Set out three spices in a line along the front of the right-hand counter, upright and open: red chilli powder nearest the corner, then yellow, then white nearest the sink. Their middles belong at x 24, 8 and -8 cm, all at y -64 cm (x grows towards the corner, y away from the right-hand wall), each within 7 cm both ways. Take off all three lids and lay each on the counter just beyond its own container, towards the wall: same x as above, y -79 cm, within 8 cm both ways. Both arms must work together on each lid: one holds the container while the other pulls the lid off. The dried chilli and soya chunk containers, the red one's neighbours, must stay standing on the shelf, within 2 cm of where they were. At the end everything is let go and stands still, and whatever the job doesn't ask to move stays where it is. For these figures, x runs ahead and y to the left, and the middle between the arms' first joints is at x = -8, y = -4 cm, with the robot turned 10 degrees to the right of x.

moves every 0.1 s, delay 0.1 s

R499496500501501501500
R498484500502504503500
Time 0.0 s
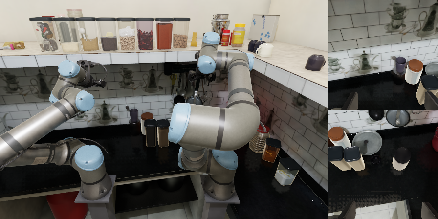C528 R552598505500588548600500501087 L401599505501555584600501498088

R495465499504508505500
R492446498507511508500
R488432494509514511500
R484420489511516515500
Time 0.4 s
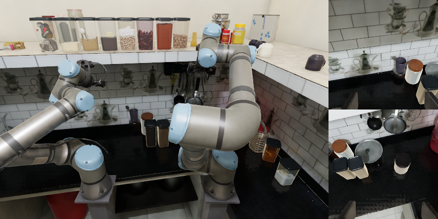C528 R550584505499584554599507491087 L401599505501555584600501498088

R481411482511518517500
R478405475512519520500
R475402466512519521500
R472403458512518523500
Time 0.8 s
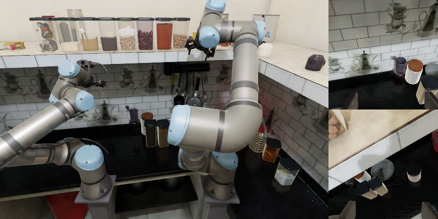C528 R543552498495575566590532472087 L401599505501555584600501498088

R470407450511517524500
R468413444511516524500
R468421441510514524500
R468431440509512523500
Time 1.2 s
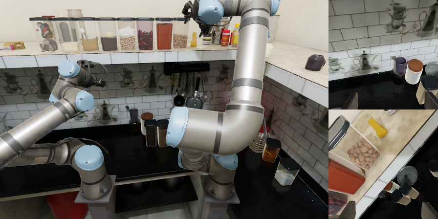C528 R530514476489560579565564460087 L401599505501555584600501498088

R470442443508510521500
R473452446507508518500
R477463454506506515500
R483474465504504512500
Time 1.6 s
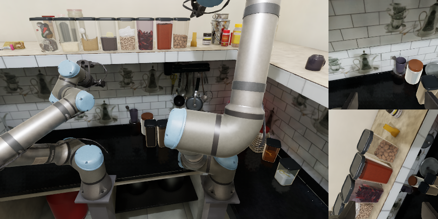C528 R520495457484549586543581461087 L401599505501555584600501498088

R489485478502502507500
R495493490501501503500
R499498498
hold
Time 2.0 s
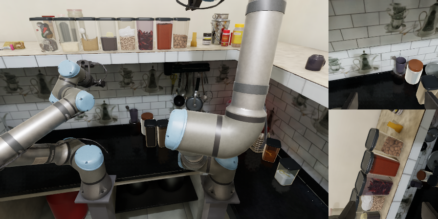C528 R517492451483547587537585462087 L401599505501555584600501498088

hold
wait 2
L504499501501501500500
L516495505502504499500
L533489509504509499500
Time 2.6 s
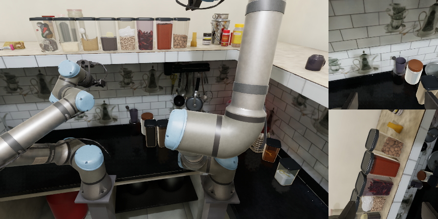C528 R517492451483546587537585462087 L402599505502554584600501497088

L551483511506513498500
L566478510508516497500
L578475506508519495500
L585473499508521494500
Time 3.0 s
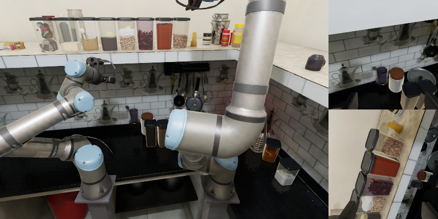C528 R517492451483546587537585462087 L425591509521546587597498478088

L589472491508522493500
L590472482508522492500
L586472475506521491500
L579475470505520491500
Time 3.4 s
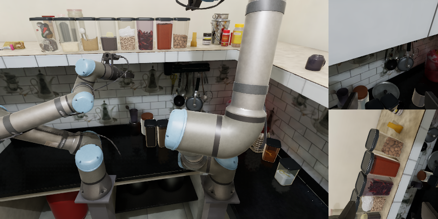C528 R517492451483546587537585462087 L453582505545536582589494454088

L568477468503518491500
L555482469503515493500
L541487474502512495500
L525491483501507497500
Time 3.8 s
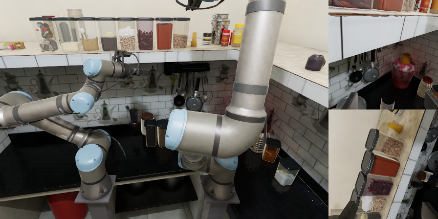C528 R517492451483546587537585462087 L477575494565526571575488435088

L510496493500503498500
L503499498
hold
hold
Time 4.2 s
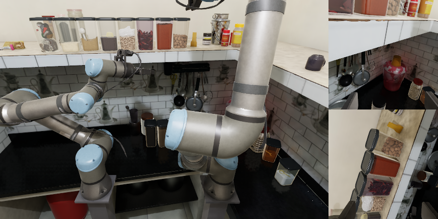C528 R517492451483546587537585462087 L482573491569524568572486432088

hold
L503494503502499500500
L509475512506494499500
L517449523512488498500
L524432531516482498500
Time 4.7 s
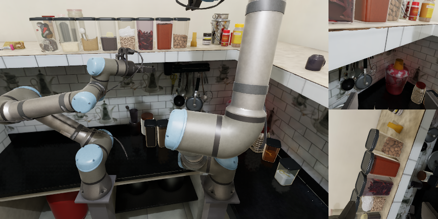C528 R517492451483546587537585462087 L484567494566520572575489435088

L528431531517477498500
L530441527515474499500
L529457520511474499500
L525475513508476500500
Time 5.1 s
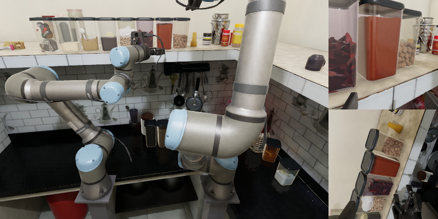C528 R517492451483546587537585462087 L493544504542503591591498458088

L519491506504480500500
L513500501502487501500
L506501500501494500500
hold
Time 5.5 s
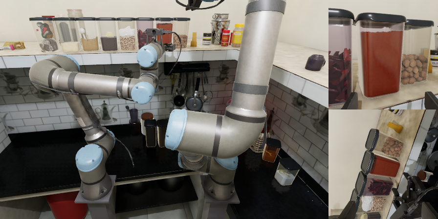C528 R517492451483546587537585462087 L500540507520497598598500480088

hold
hold
hold
hold
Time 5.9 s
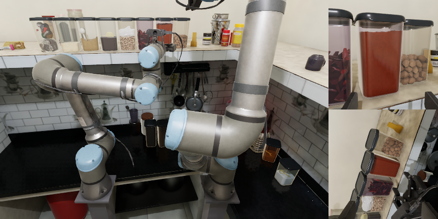C528 R517492451483546587537585462087 L500540507520497598598500480088

hold
hold
hold
L502500513499494500500
L504504545499482500500
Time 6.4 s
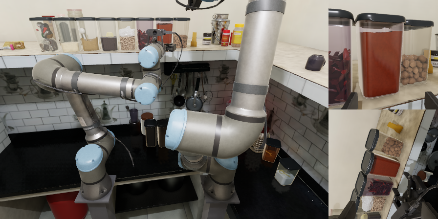C528 R517492451483546587537585462087 L500540507519497598598500481088

L504513578499472500500
L501518578500474501500
L499513544500486500500
L499505512500496500500
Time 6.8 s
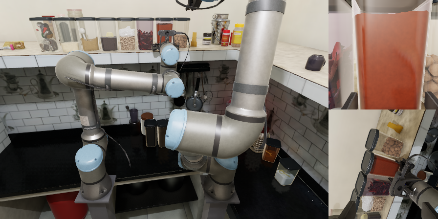C528 R517492451483546587537585462087 L501544530490498600600500510088

hold
hold
hold
hold
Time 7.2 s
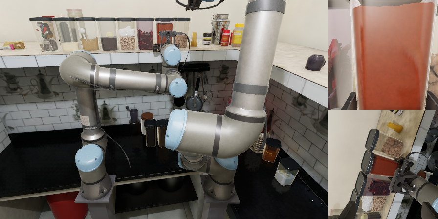C528 R517492451483546587537585462087 L501544532489498599599500511088

R500500500500500500460 L500500500500500501485
R500500500500500500460 L500500500500500500485
R500500500500500500460 L501500499500500500486
R500500500500500500463 L501500498500500500486
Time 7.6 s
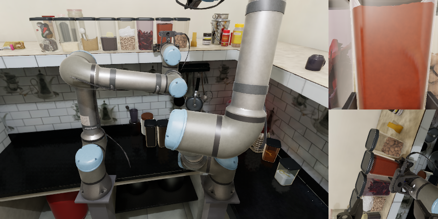C528 R517492451483546587537585462063 L501544531489498599599500511087

R500500500500500500479 L501499497500500500486
R500500500500500500486 L500499497
L500499497
L499499497
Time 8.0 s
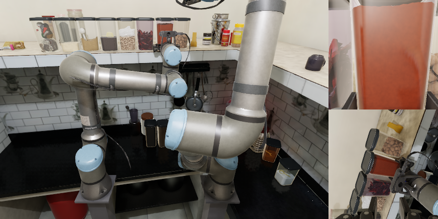C528 R517492451483546587537585462033 L501544531489498599599500511087

L500499498
hold
hold
hold
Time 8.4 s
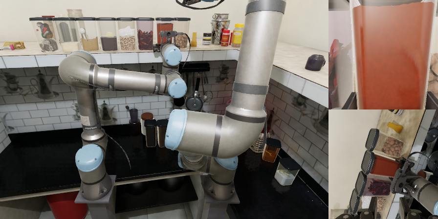C528 R517492451483546587537585462033 L501544530489498599599500511087

hold
L500499495499506500490
L502499483499520500490
L503500469500531500490
L503500469502529500490
L501500482501515500490
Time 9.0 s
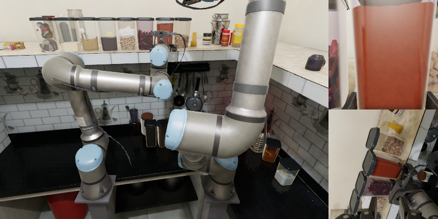C528 R517492451483546587537585462033 L502544523514498599599500486087

L500500495501504500490
hold
hold
hold
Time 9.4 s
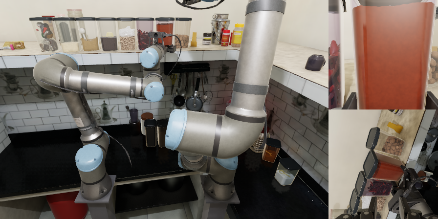C528 R517492451483546587537585462033 L502544520522497597598500478087

hold
L501500501500502500490
L502500504500507500490
L501500505500513500490
L500500504500516500490
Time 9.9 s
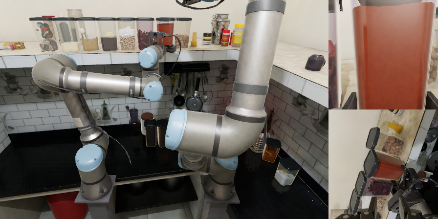C528 R517492451483546587537585462033 L503544521528497596596500472087

L499500501500515500490
L499500499500510500490
L499500499500505500490
hold
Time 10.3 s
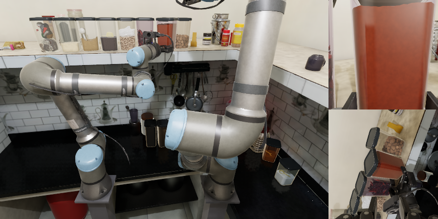C528 R517492451483546587537585462033 L503544521543497590590500457087

hold
hold
hold
R499502502498500502500
R498508508494501506500
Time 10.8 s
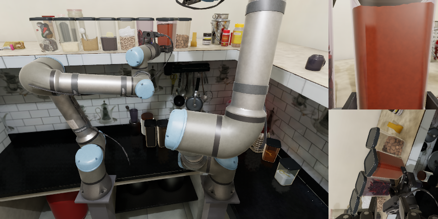C528 R517492451483547587537585462033 L503544521544497590590500456087

R496517517488502513500
R494525526482504520500
R492531532477506526500
R491534535472509531500
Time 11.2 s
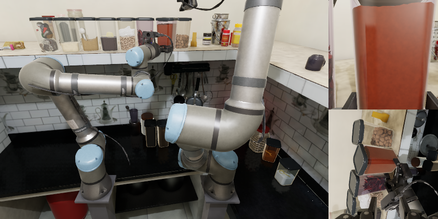C528 R515498457476557579520582447033 L503544521544497590590500456087

R491535537467512536500
R491532537463515540500
R491527538460518543500
R493520539458521545500
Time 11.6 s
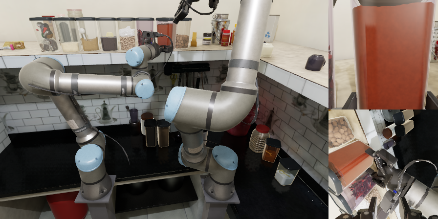C528 R511511470456570556476551417033 L503544521544497590590500456087

R497513540456523546500
R502505542455525545500
R507497545455526544500
R512492547455526543500
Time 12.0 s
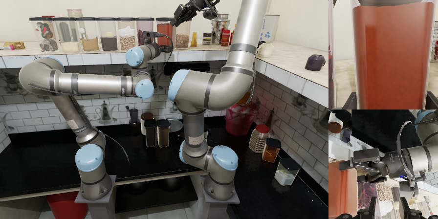C528 R510515485429562534442477422033 L503544521544497590590500456087

R518489548457526542500
R523488548460524538500
R527489547464522534500
R527490542469518530500
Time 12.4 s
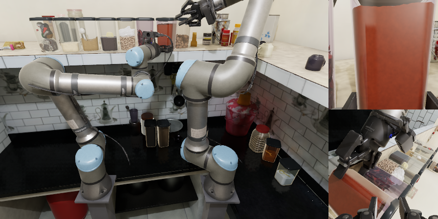C528 R517511502413538532453417471033 L503544521544497590590500456087

R526492536474515525500
R521494527481511519500
R514497517488507511500
R507499508495503505500
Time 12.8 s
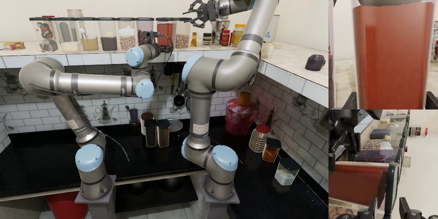C528 R525509514410522538478403506033 L503544521544497590590500456087

R503500503
R502500501
hold
hold
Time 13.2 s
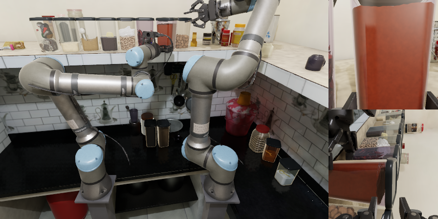C528 R526509515410521539481402509033 L503544521544497590590500456087

R500500502
R498502504
R496503506500501499500
R493505507
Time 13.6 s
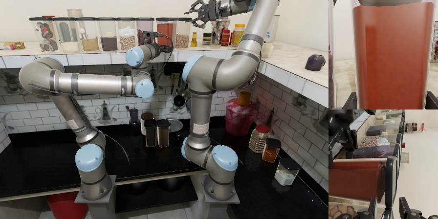C528 R526509516411521539481402509033 L503544521544497590590500456087

R490504508500501498500
R487504509
R484502507
R482502505500501501500
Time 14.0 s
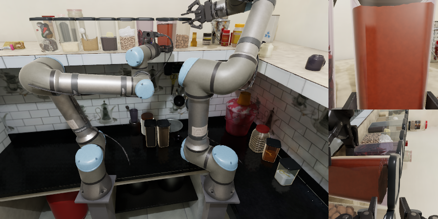C528 R522510519411523540479403509033 L503544521544497590590500456087

R481501503
R482500501500500502500
R484499499
R487499498
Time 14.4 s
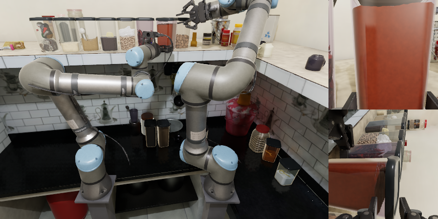C528 R516511521411522541480402509033 L503544521544497590590500456087

R491499498501500501500
R495499499
hold
hold
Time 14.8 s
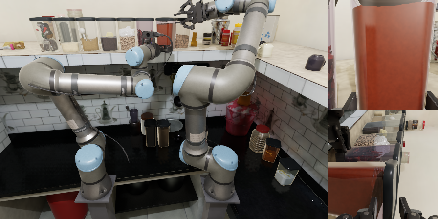C528 R513510520411520541481402508034 L502544521543497590590500457087

hold
hold
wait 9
R499500499500500500467
R499499499500500500467
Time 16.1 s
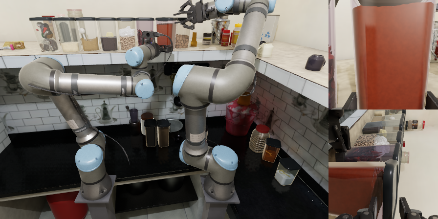C528 R513510520411520541481402508034 L502544521543497590590500457087

R499499499500500500467
R499499500500499500483
R500498500499499499489
R499496500499500498489
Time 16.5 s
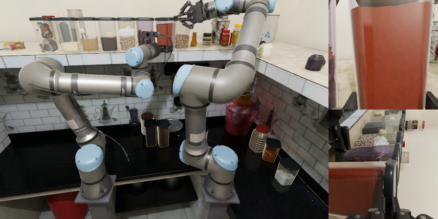C528 R513510520411520541481402508012 L502544521543497590590500457086

R499495500499500498489
R499494500499500498490
R500490499500500500490
R500486499501500503490
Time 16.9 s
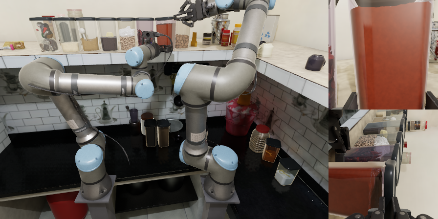C528 R513508520411523540479403509012 L502544521544497590590500456086

R500483500502500505490
R500488501502500503490
R501495501
hold
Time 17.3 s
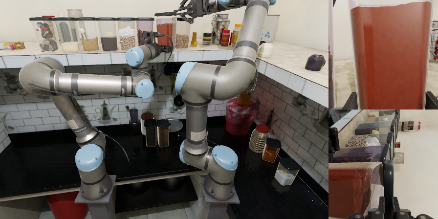C528 R513503520411519541483402507011 L503544521544497590590500456086

hold
hold
hold
R501498496500501502490
R501494486499505506490
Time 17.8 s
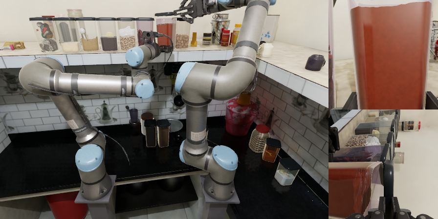C528 R513504520411519541483402507011 L503544521544497590590500456086

R502489473499510513490
R502488463499516519490
R504491460501521523490
R505499461501525526490
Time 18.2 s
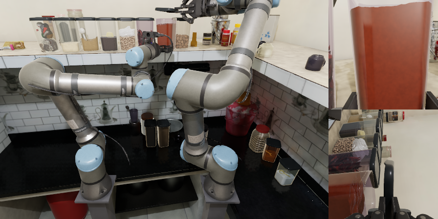C528 R514499508417500556506401509012 L503544521544497590590500456086

R509510468502529527490
R515523475503532526490
R521535482504533524490
R525544487504532522490
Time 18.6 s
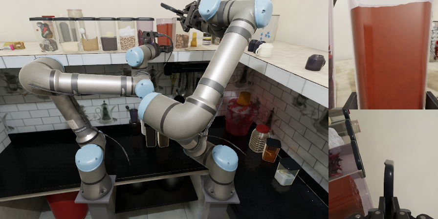C528 R518505499444477580537407499011 L503544521544497590590500456086

R526546491503528518490
R524541494502523513490
R516528496502514508490
R507513498501507504490
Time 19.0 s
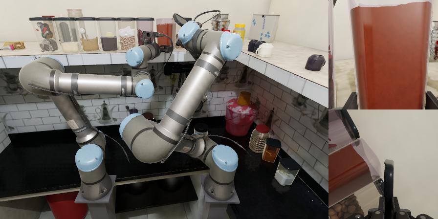C528 R527520495480466592552417480011 L503544521544497590590500456086

R501504499
hold
hold
hold
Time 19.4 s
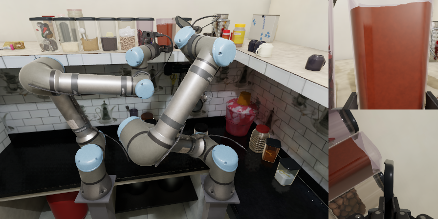C528 R528522495484465592554419478011 L503544521544497590590500456086

R501509499500501500490
R501534496498505502490
R501570492496511503490
R503605489493516505490
R508632488491519505490
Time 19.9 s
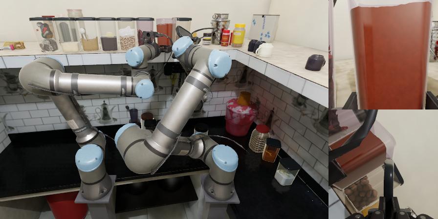C528 R528539493494468594554419476011 L503544521544497590590500456086

R513648489488520505490
R517651490485519504490
R519640492484517503490
R517615494486513502490
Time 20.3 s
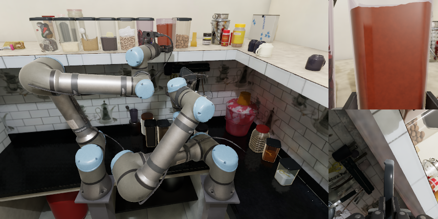C528 R533592490519484597553419476011 L503544521544497590590500456086

R512574496491508501490
R505533498496503501490
R501508499
hold
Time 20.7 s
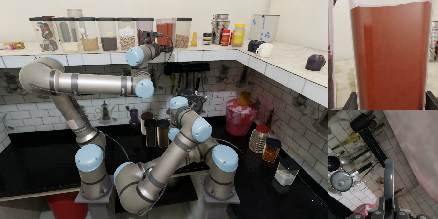C528 R538617488528494596552417480011 L503544521544497590590500456086

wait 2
R503501498499500501490
R513505494496501504490
R526513489490502507490
R535525487484503510490
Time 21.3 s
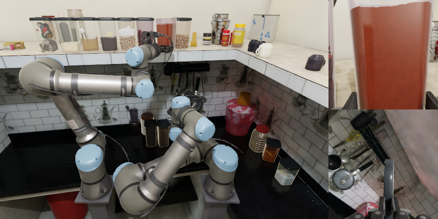C528 R542618486530500596556419483011 L503544521544497590590500456086

R537538486478502509490
R534548486475501507490
R527552486474500504490
R519547488477499501490
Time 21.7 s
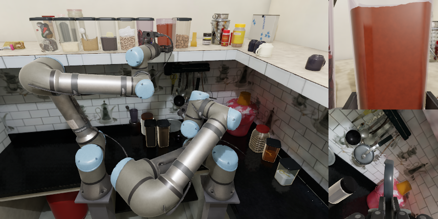C528 R553632482530527591563422502011 L503544521544497590590500456086

R510532492484499499490
R504515496492499499490
R501503499
hold
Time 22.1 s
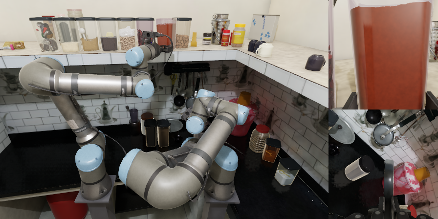C528 R557642479530543585562424517011 L503544521544497590590500456086

hold
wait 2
R502500501
R505501503499501501490
R510503506
